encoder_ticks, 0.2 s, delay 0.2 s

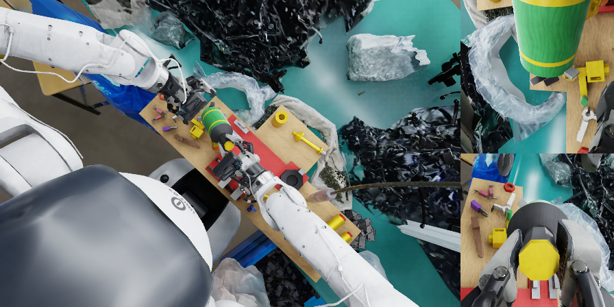R joints -144 59 117 -124 -20 9 -34, 302 45 293, 11 97 -24, 95 -4 30, 28. L joints 116 18 -104 -130 42 -26 -7, 327 168 270, 24 -63 -74, -95 1 -31, 111. Camera 241 -31 985, 6 6 -100, 69 -73 0
406,2722,3381,641,1816,2155,1659,28,3366,2253,861,570,2521,1753,1966,111

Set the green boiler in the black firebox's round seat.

332,2762,3433,684,1834,2191,1637,0,3430,2309,821,584,2521,1778,1995,111
